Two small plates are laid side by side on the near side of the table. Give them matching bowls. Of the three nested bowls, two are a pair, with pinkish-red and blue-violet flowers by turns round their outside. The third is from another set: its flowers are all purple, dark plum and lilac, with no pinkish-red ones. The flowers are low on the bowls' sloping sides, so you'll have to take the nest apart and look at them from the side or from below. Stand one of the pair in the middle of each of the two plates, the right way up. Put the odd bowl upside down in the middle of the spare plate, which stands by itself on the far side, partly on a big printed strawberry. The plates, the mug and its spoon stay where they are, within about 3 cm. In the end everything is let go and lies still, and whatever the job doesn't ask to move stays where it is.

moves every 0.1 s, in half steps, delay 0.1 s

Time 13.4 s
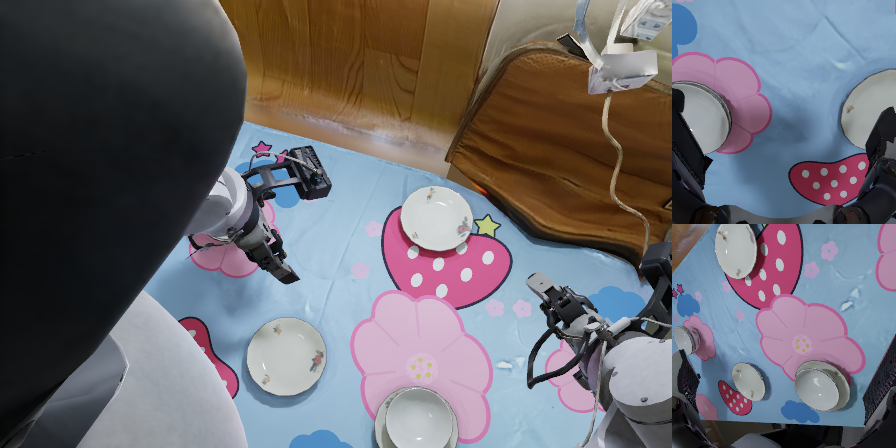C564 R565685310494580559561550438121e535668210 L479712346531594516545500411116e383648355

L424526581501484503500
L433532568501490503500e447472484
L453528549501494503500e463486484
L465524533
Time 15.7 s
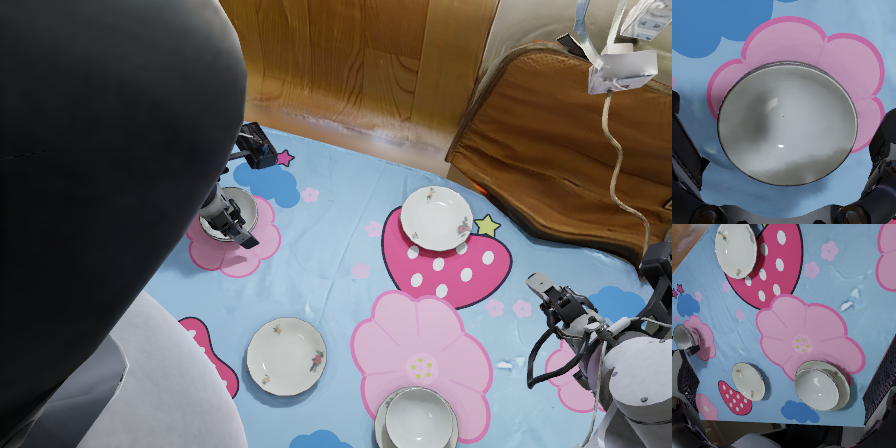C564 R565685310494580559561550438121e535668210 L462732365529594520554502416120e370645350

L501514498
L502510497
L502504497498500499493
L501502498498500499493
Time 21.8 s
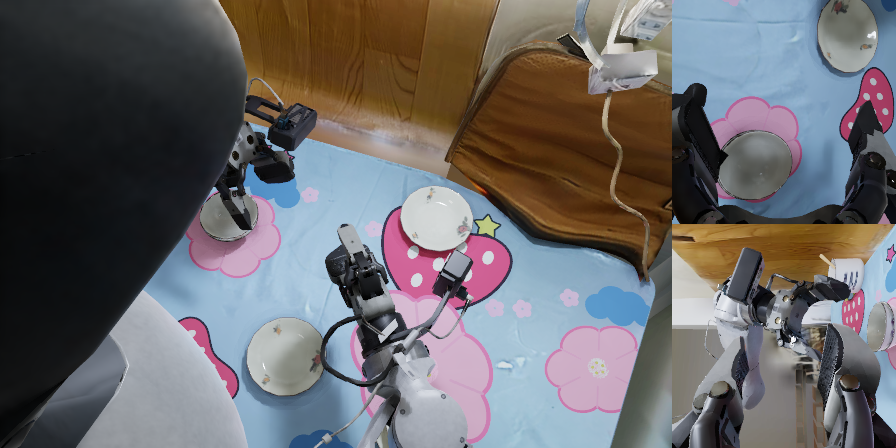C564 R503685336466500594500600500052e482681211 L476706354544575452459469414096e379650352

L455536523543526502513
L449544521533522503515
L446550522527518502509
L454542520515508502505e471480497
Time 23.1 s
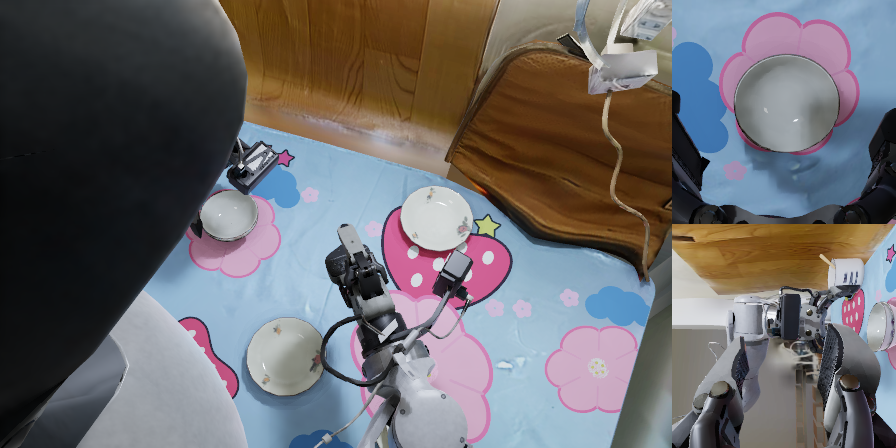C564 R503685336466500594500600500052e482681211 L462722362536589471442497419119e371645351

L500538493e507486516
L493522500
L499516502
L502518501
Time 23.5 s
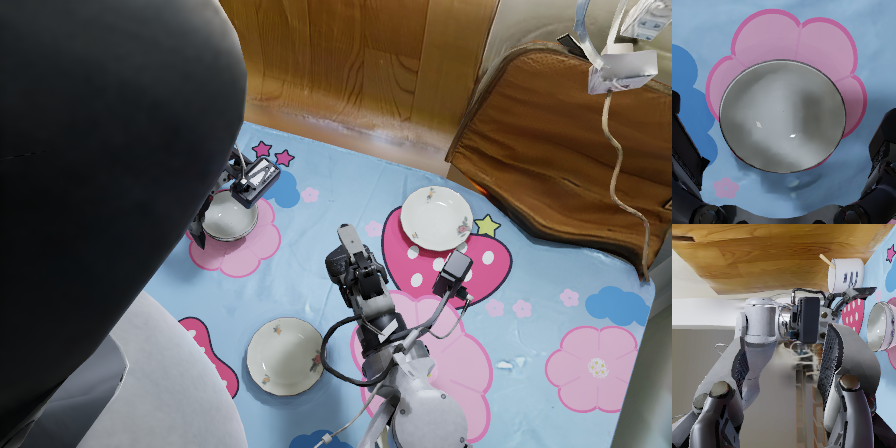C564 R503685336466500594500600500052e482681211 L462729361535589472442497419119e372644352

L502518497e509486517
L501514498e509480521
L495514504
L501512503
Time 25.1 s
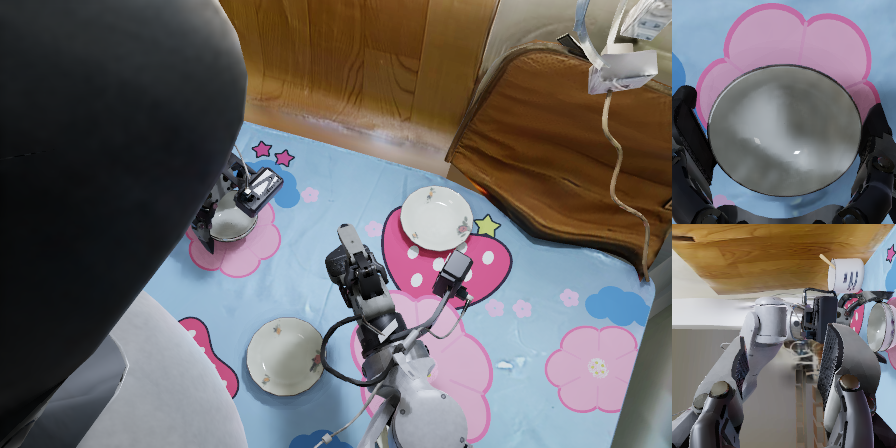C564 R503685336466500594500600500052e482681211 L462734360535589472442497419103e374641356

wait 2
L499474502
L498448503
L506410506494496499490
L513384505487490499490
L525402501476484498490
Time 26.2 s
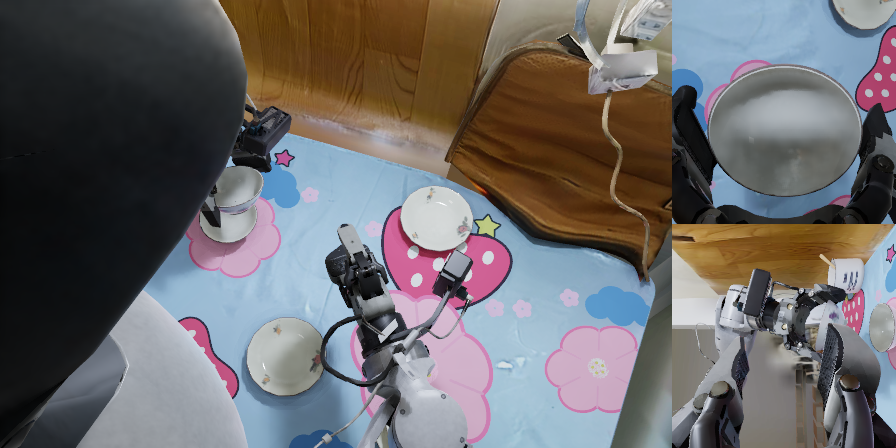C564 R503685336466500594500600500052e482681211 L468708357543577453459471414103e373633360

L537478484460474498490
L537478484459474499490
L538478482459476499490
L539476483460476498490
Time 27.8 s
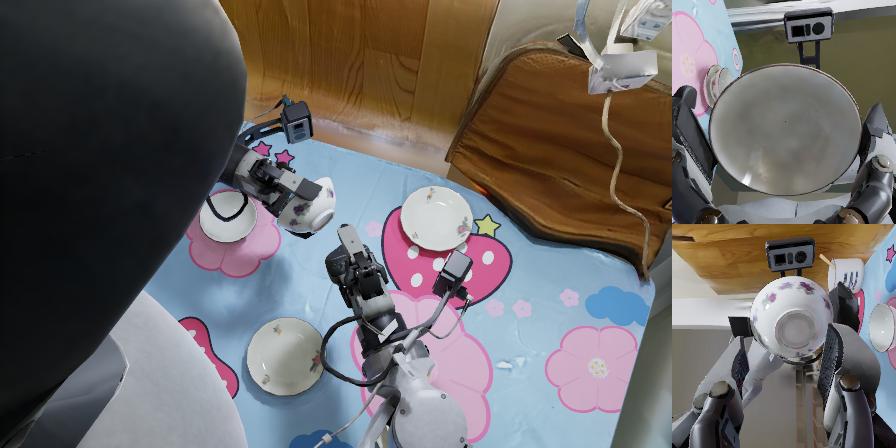C564 R503685336466500594500600500052e482681211 L499688343588506454501401489103e377647353

L513488489485492498490
L509494496492496498490
L504496498
hold
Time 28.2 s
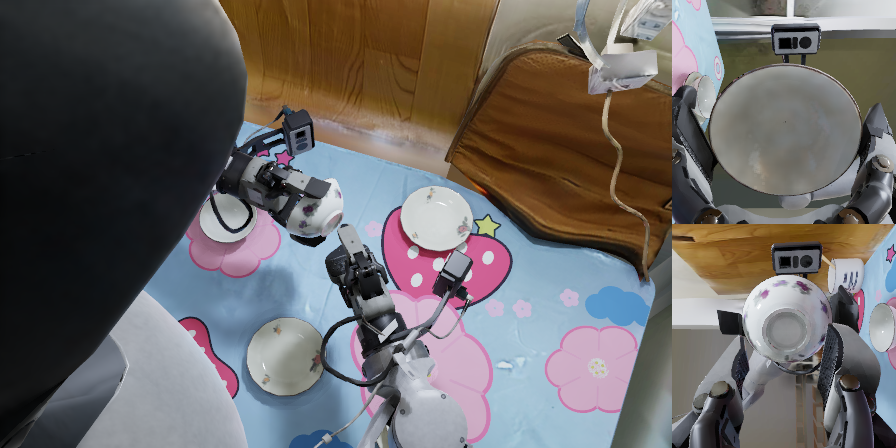C564 R503685336466500594500600500052e482681211 L501686342591501458501400499103e377649351

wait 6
R495500504
R492502507
R489502507
R491502508
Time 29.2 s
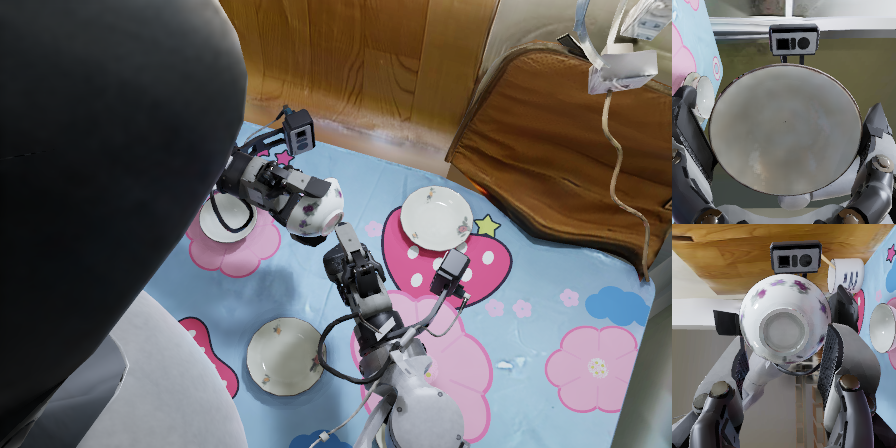C564 R502685337466500594500600500052e481681211 L501686342591501458500400499103e377649351

R490500510
R491500508
R490498510
R490498510
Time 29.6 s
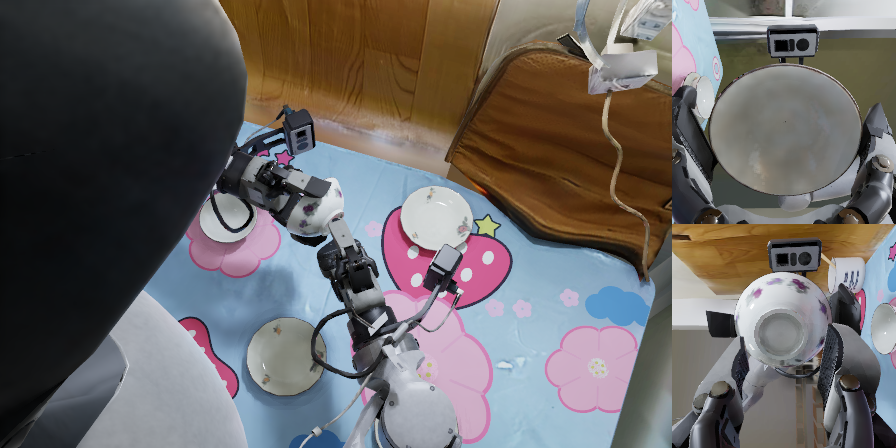C564 R500686338466500594500600500052e481681212 L501686342591501458500400499103e377649351

R491498508
R493500508
R496500507
R496498507
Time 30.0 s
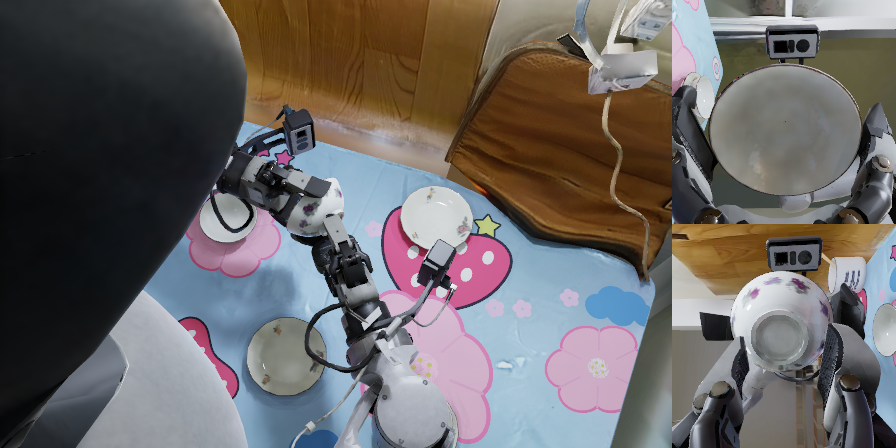C564 R499686340466500594500600500052e480681213 L501686342591501458500400499103e377649351

R494498506
R494498506
R492498507
R500500500
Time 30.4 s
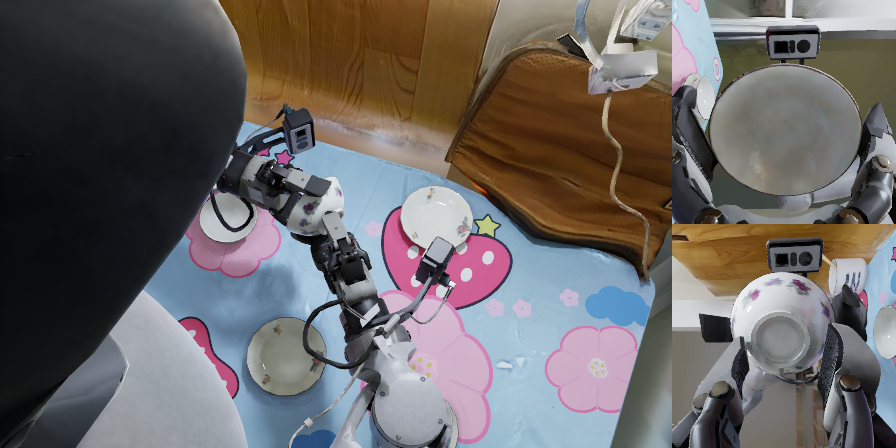C564 R499686341467500594500600500052e480681213 L501686342591501458500400499103e377649351

R500500500 L500500496
L500500496
L500500496
R503502495 L500502496
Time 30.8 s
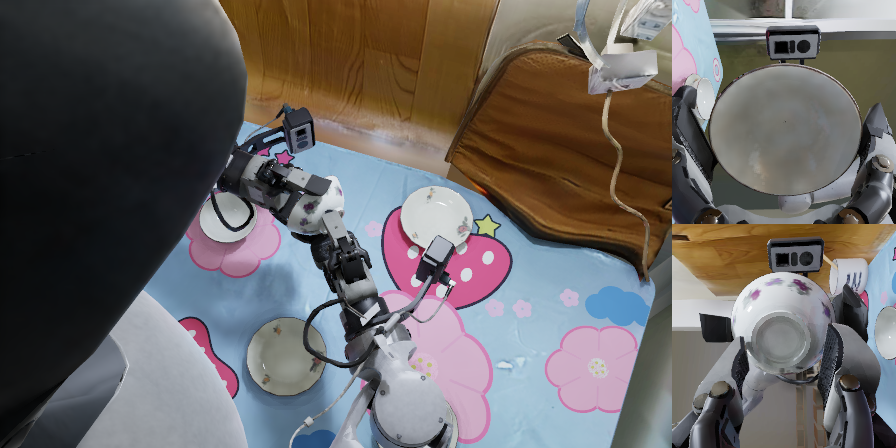C564 R499685341467500594500600500052e480681214 L501686342591501458500400499103e377649351

R507502492 L499502497
R506502494500502500460 L499500497
R505500496500502500460
R497502498498500499460
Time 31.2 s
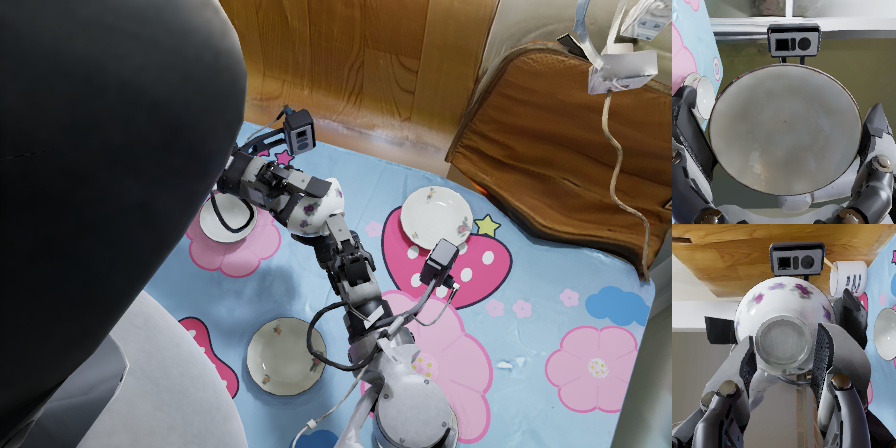C564 R500685340468499595500600501039e480681213 L501686342591501458500400499103e377649351

R497502498498498499464
R496502500500498500464
R496502500500498500464
R496502500
R496502500
R496502500
R496502500
R496502500
R496502500
R496502500
R496502500
R496502500 L500498500500500500519
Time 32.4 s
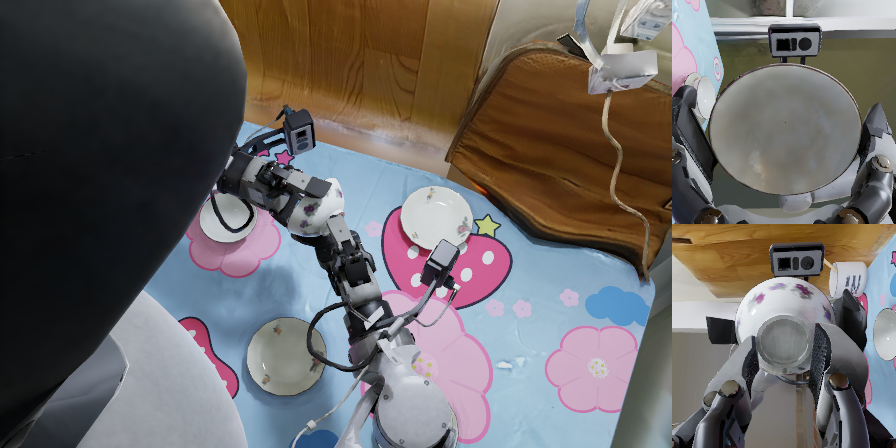C564 R500685340468499595500600501037e480681213 L501686342591501458500400499103e377649351

R496502500 L500498500500500500519
R497502498 L499500502500498500513
L500504504
L497506505
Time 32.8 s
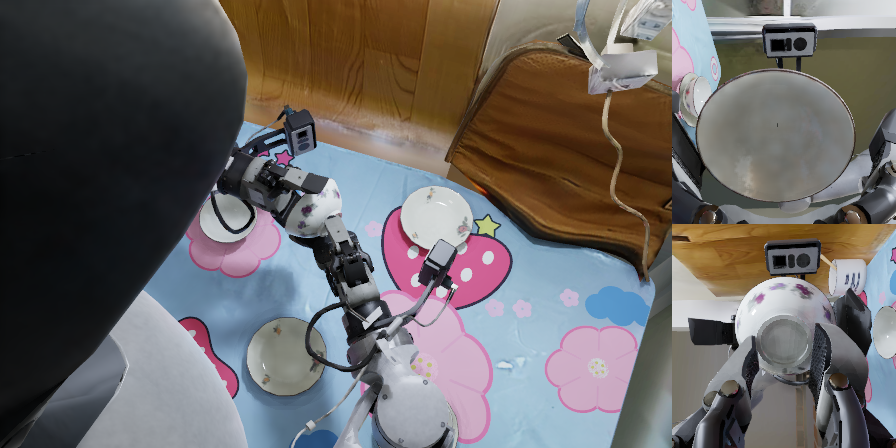C564 R499686340467500594500600500037e480681213 L501685341591500458500400499120e377649351

L497504505
L497504505
L499504506
L499506506
L499506506
L499506506
L499506506
L499506506
L498504503
hold
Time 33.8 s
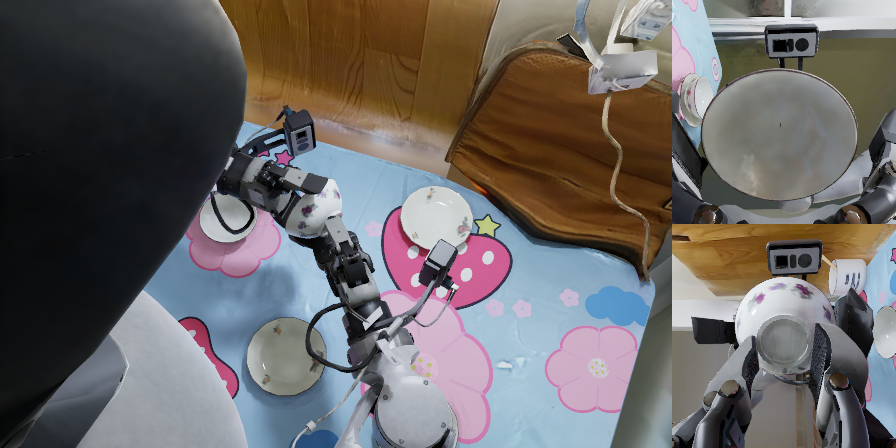C564 R499686340467500594500600500037e480681213 L501685341591500458500400499120e376649351

hold
R517502491496498495490 L481500521
R536504481493498492490 L461500540
R547508499486496476490 L441516558510500510500
R542516519477492464490 L428528565520502518500
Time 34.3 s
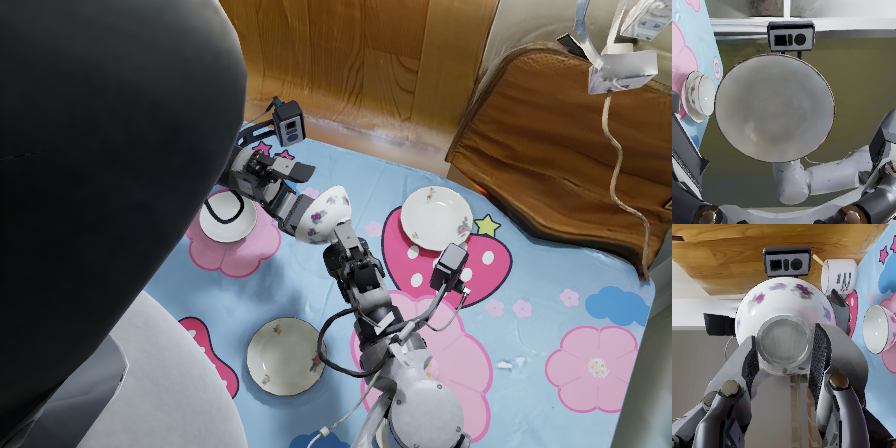C564 R504687338466506594505600495037e484681213 L496686346591502458501400498120e374646352

R539508532477490459490 L442536550532504525500
R538508534479490460490 L460544525539504529500
R538510534476490461490 L470538513539506529500
R539512532476490461490 L468540512538506531500
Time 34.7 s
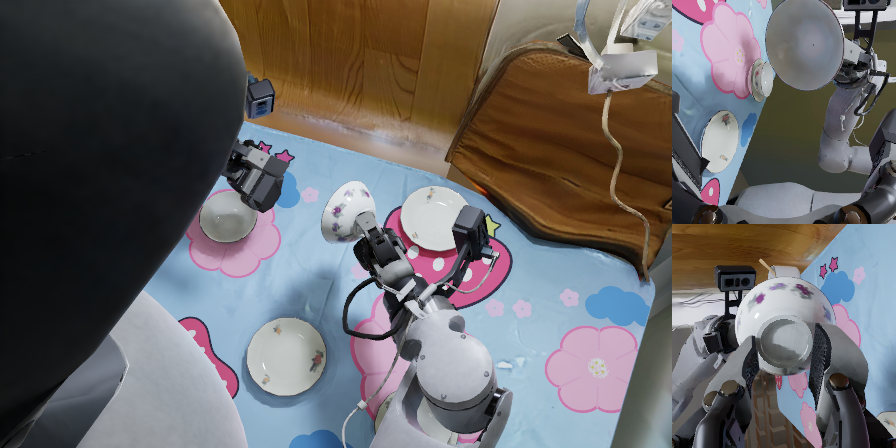C564 R511691343465533588532592479037e498681218 L485695355587529459520405475120e369636355

R538510534477490459490 L468538512537506528500
R539512532476490461490 L469538510537506528500e486476501
R538512534476490461490 L470540513538506531500e488480500
R543512534476490458490 L470538513537506528500
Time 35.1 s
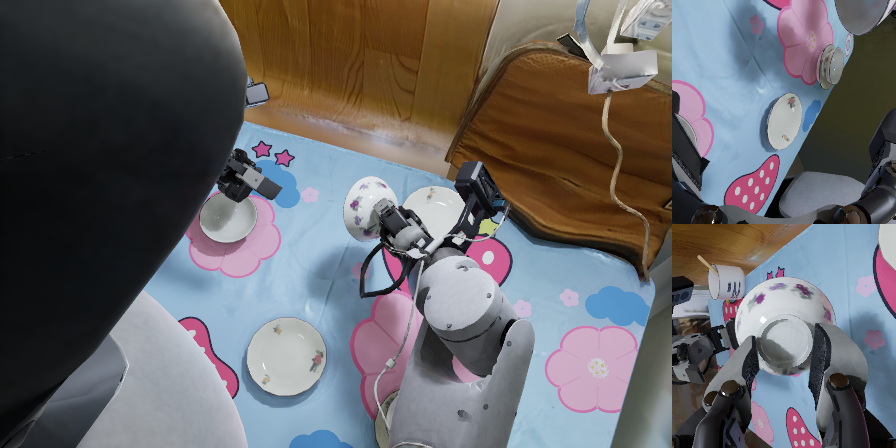C564 R518695349472557577558574466037e513678228 L478705358575558469538423449120e366630356

R540512535476490461490 L471538511537506528500
R542510536476490461490e546460565 L469540510536506530500
R540514535475490460490 L472536509537506528500
R535512536476490461490 L471538511537506528500
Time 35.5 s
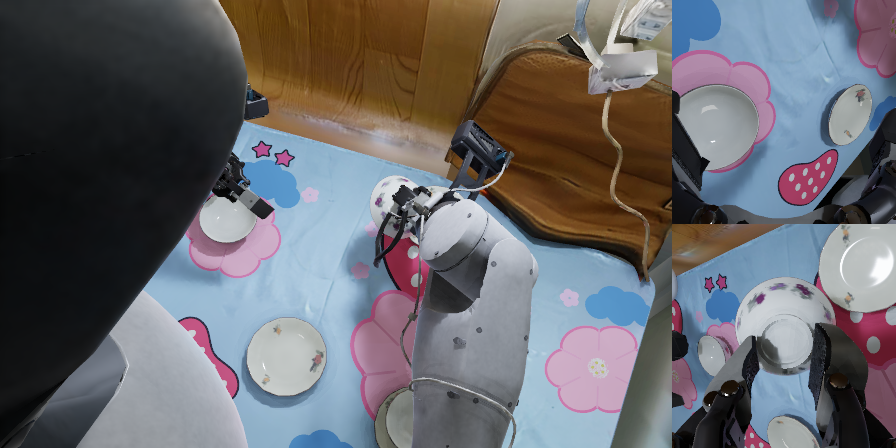C564 R527699355486577563578547459037e523670240 L471714361558580486551451429120e365628357

R535522536476490461490 L471538506536508530500
R535530536476490461490 L475540504536508530500
R528534532478492466490 L480532502530506524500
R522534526482492471490 L484528500525504521500
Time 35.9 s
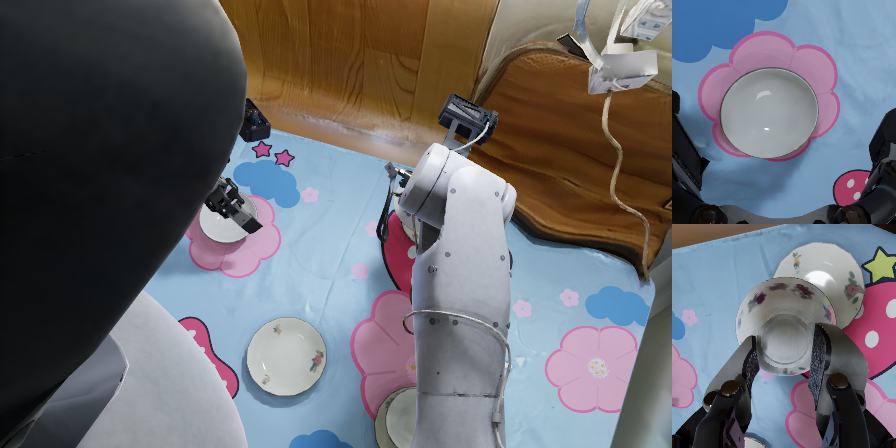C564 R535706361505588547590517459037e527662253 L464723365538592509555485418120e368631358

R514530520487494479490 L488520500517504514500
R510524515490496485490 L493514496511504509500
R503510511495498493490 L496508500506502506500e503514495
R500500507 L500502496e500510496
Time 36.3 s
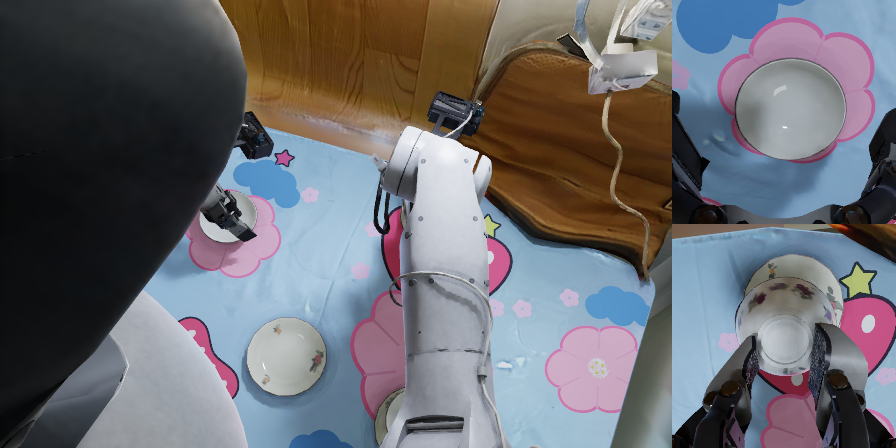C564 R538712364516591539592501461037e526657260 L461727365529594520554501416120e371634358

R500496504 L501500498
hold
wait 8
R503514502 L501508498
R507528504 L501516498
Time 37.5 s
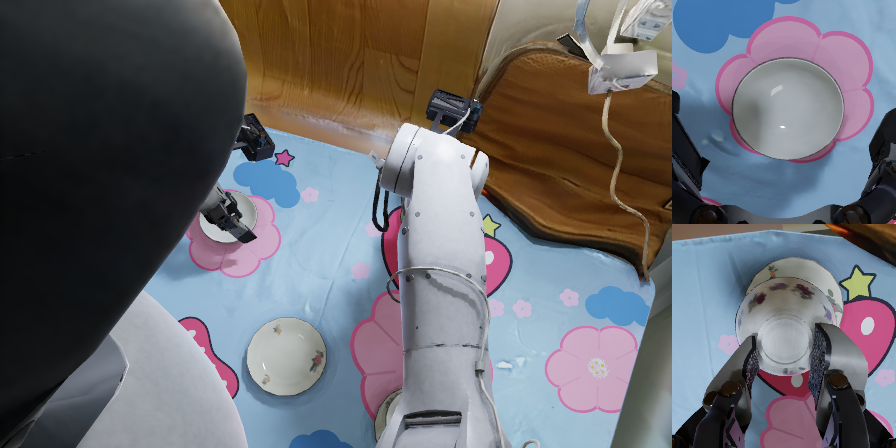C564 R538712365517590540592500461037e525656261 L462727365529594520554501416120e371636357

R506540501 L499526497
R504542500 L499528497
R503540499 L499524495
R501526498 L499516497
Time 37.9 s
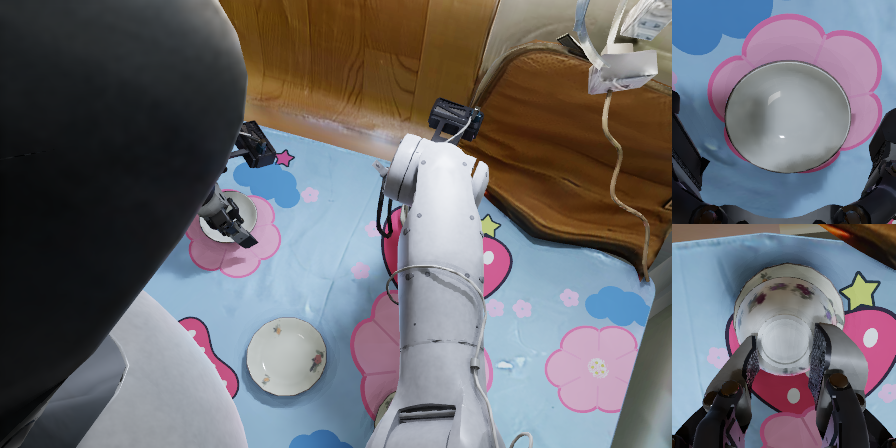C564 R540719366517590540592500461037e523657262 L462731365529594520554501416120e372638356

R498522496 L501514498
R498520499 L501514498
R497520498 L499512497
R497516498 L499510497
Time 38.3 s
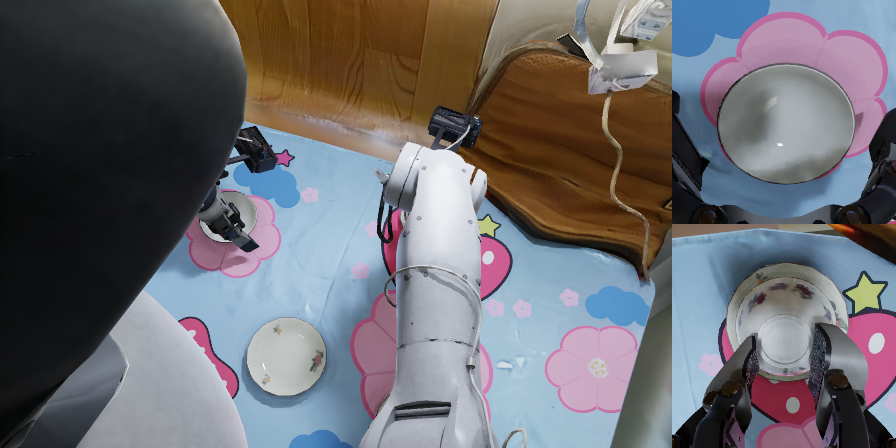C564 R540723366517590540592500461037e522657263 L462734365529594520554501416120e372639356

R497516498 L501510498
R499516497 L501510498
R499516497 L501510498
R497514498 L501508498
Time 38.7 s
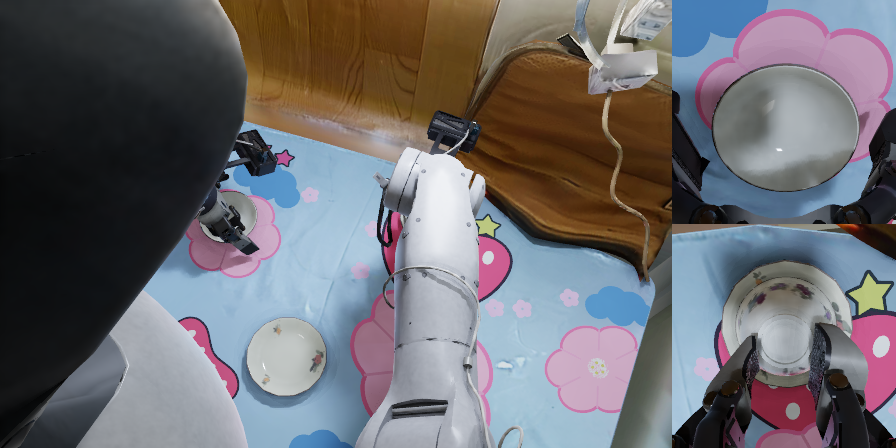C564 R540725366517590540592500461037e521657263 L461736364529594520554501416120e373640356

R497508498 L501504498
R497506498
R497506498
R498506496
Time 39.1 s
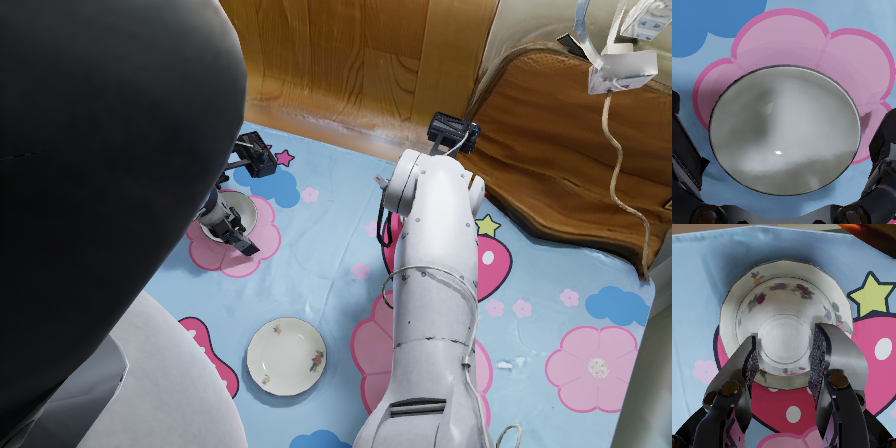C564 R540726366517590540592500461037e521657263 L462737364529594520554501416120e373641355

R498506496
R498506496
R498506496
R498504496
R498504496
R498504496
R498504496
R498504496
R498504496
R499504497
R499504497
R499504497
R499504497
R501504498500502500529 L500500500500500500493
R501504498500502500529 L500500500500500500493
R501502498500500500525 L500500500500500500486
R503496502501500498507 L500500500500500500486
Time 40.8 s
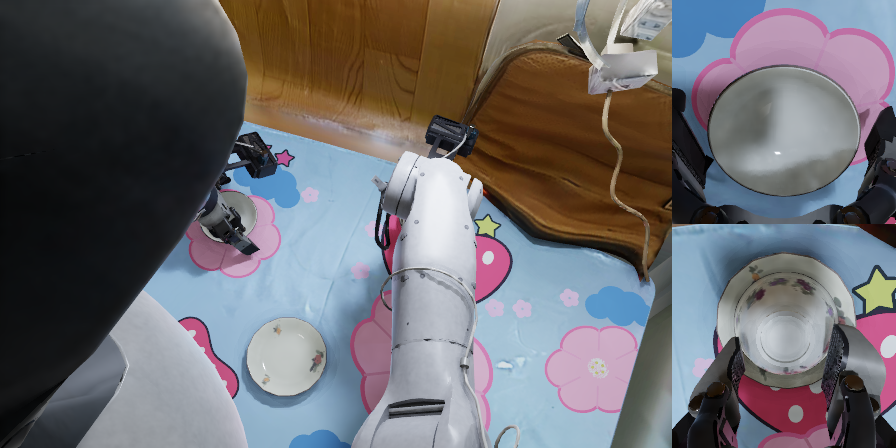C564 R539727365516591539592500461061e521657263 L462737364529594520554501416112e373641355

R503494502 L500500500500500500486
R505496503 L500500500500500500486
R508496502 L500500500500500500486
R506496501 L500500500500500500493
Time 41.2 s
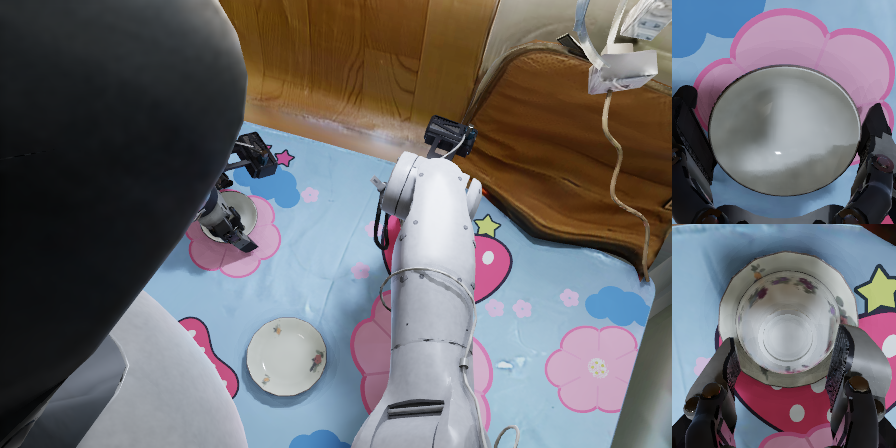C564 R539727365516591539592500461065e521657263 L462737364529594520554501416102e373641355

R505494503 L500500500500500500493
R505494503 L500500500500500500493
R507496504
R507496504
R505494503
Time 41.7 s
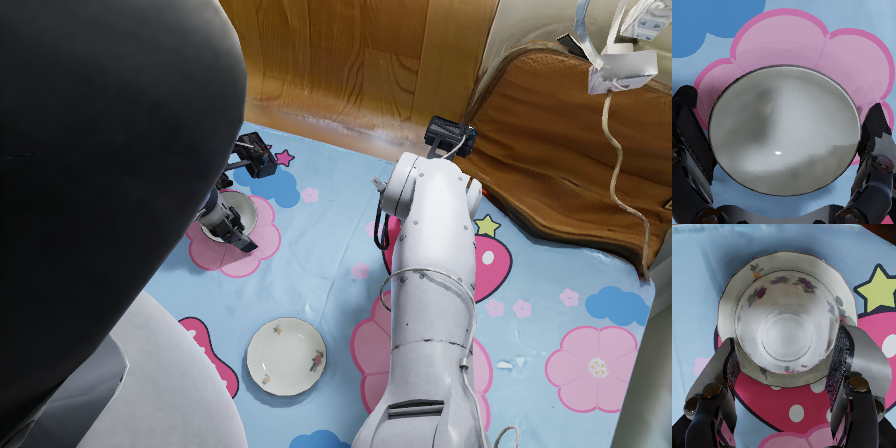C564 R539728365516591539592500461065e521657263 L462737364529594520554501416102e373641355

R504492505
R504492505
R505494503
R505494503
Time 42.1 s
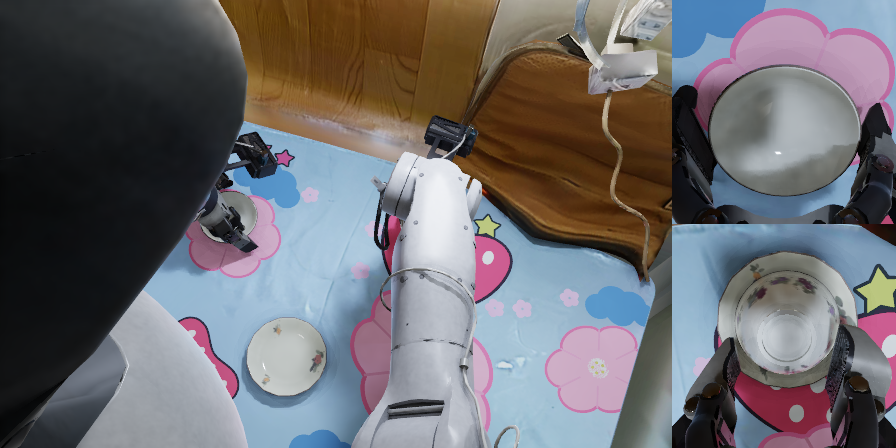C564 R539727365516590539592500461065e521657263 L462737364529594520554501416102e373641355

R505494503
R505494503
R505496503
R503498502
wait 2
R502476497 L500476500
R500452493 L500450500
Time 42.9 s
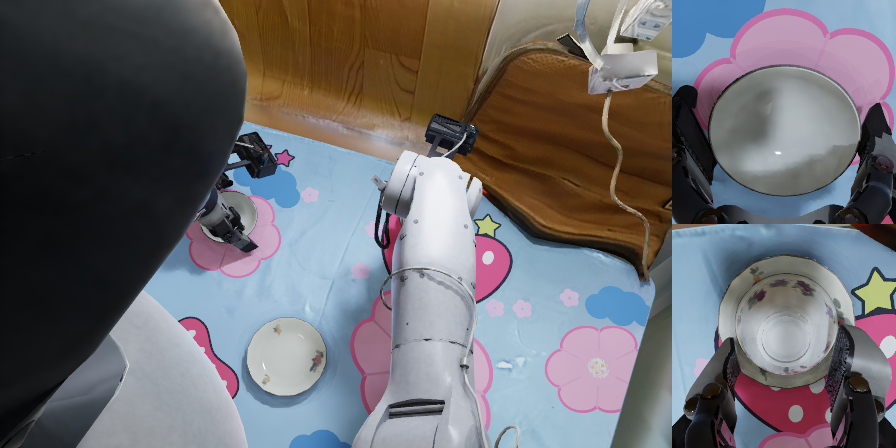C564 R539726365517590539592500461065e522657262 L461736364529594519553501415102e373640356

R507420479503502499500 L507414495501504498490
R516402463504504498500 L511390485501510498490
R539416440507508495500 L528412451501526498490
R553438420509512496500 L541444424504540498490
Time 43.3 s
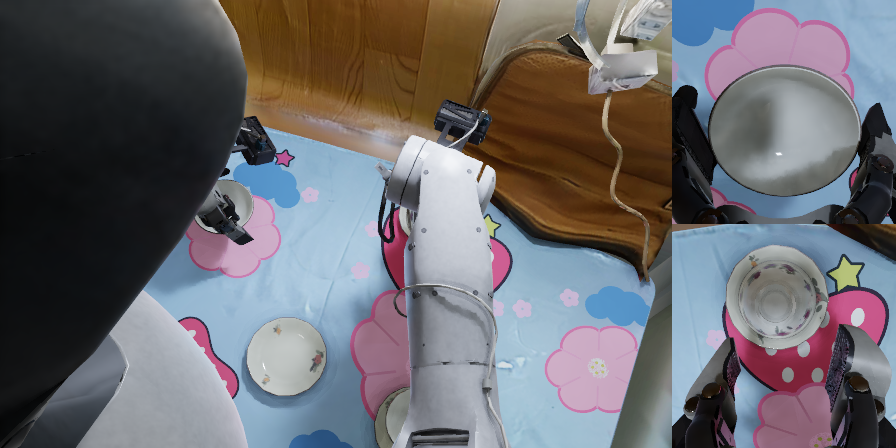C564 R542708358519589541591500458065e529659253 L464718359530594517545501411102e371634358

R563460402506514497500 L547472402501546498490
R566464402506514494500 L546486400498546499490e534546497
R567468400506516494500 L547492398498546499490e542554492
R566468402507516495500 L549494394498546499490
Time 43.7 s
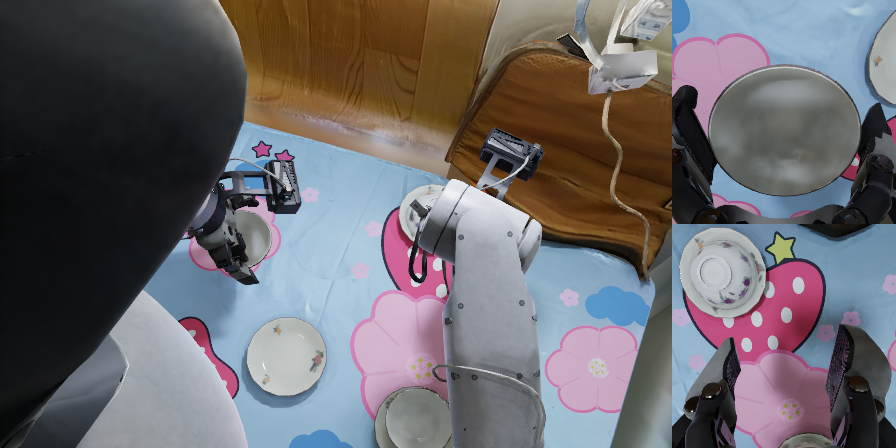C564 R552701341525587542586500450065e537662237 L471715341534594507517502401102e377639358

R564468401507516495500e543484398 L551500391498542499490
R562466400507516495500e541476397 L551506391499538497490
R563468410504514493500 L544516403501528498490
R552474421503512495500 L537520420500516500490
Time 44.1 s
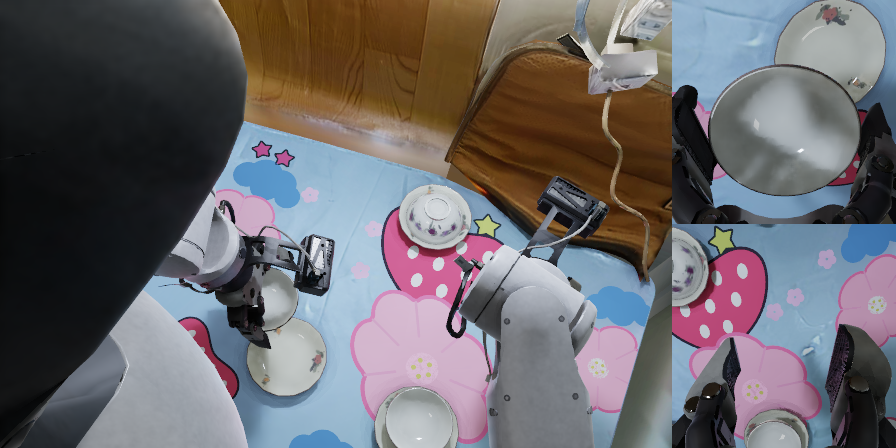C564 R565694322532584544580500440065e544660218 L481716319535594497488501401102e388649356

R534482445504508498500 L526518443499508502490
R525488461504506498500 L517514462
R514496480 L509508484
R504500493e508490491 L503502495
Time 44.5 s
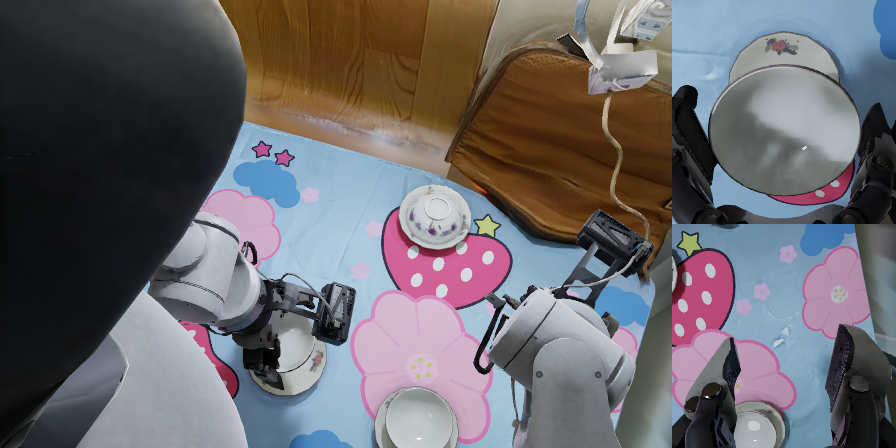C564 R571690312537582544577500436065e546658208 L486720308534594495482501402102e397656353

Re508490498
R503496499
R502496501
hold
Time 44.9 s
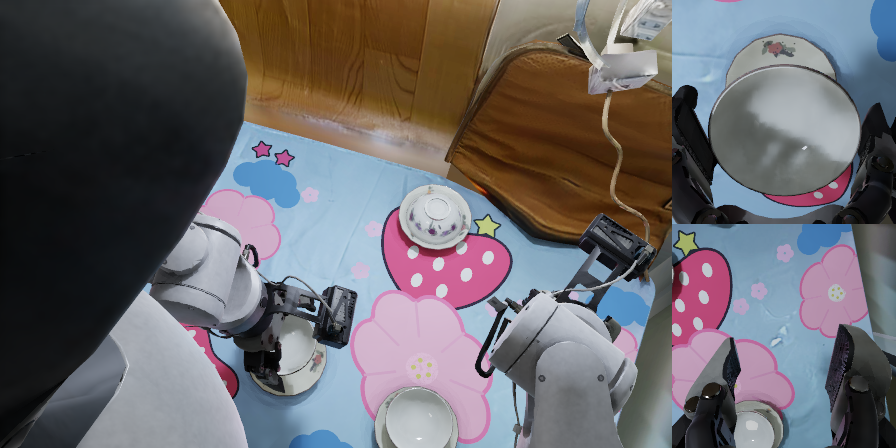C564 R571690311536582544577500436065e546657207 L486720308534594495482501402102e398656353

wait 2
L501512503
L501524503
L499538502
L500540500
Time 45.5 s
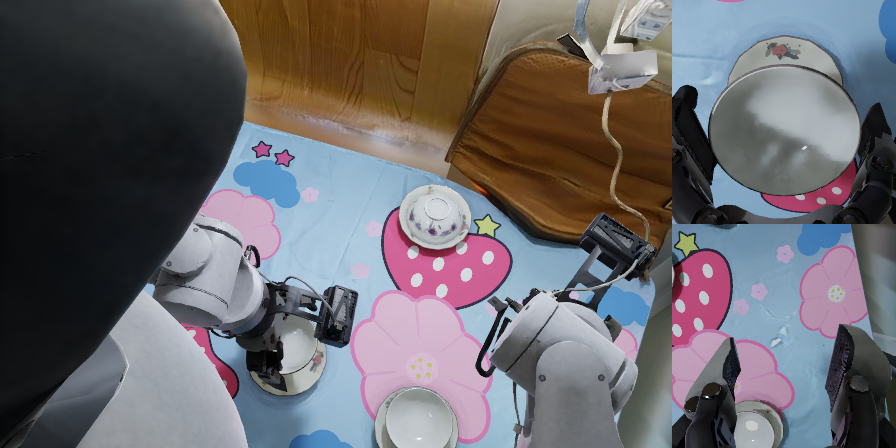C564 R571690312536582544577500436065e547656207 L486723309535594495482502402102e397657352

L500538500
L498522499
L497518498
L500518500
